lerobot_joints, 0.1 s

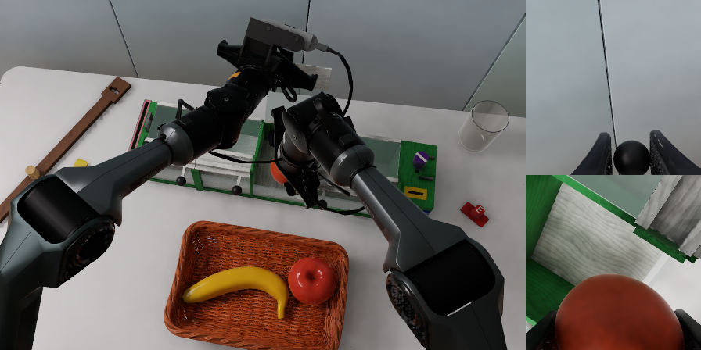R joints 36 126 -104 -3 62 100, 405 -32 127, 20 11 -97, -87 -43 -23, 59. L joints -33 131 -101 -88 -18 83, 581 2 220, 87 -26 -42, -29 -96 -2, 18. Camera 20 -35 939, 41 5 -91, 12 -99 0
{"right_j1.pos": 36.5, "right_j2.pos": 126.1, "right_j3.pos": -104.0, "right_j4.pos": -3.2, "right_j5.pos": 61.7, "right_j6.pos": 100.1, "right_grip.pos": 59, "left_j1.pos": -33.2, "left_j2.pos": 131.4, "left_j3.pos": -101.2, "left_j4.pos": -87.8, "left_j5.pos": -17.9, "left_j6.pos": 83.3, "left_grip.pos": 18}

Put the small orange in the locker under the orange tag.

{"right_j1.pos": 35.5, "right_j2.pos": 131.6, "right_j3.pos": -110.5, "right_j4.pos": -4.3, "right_j5.pos": 61.7, "right_j6.pos": 101.8, "right_grip.pos": 48, "left_j1.pos": -33.2, "left_j2.pos": 131.4, "left_j3.pos": -101.2, "left_j4.pos": -87.8, "left_j5.pos": -17.9, "left_j6.pos": 83.3, "left_grip.pos": 11}
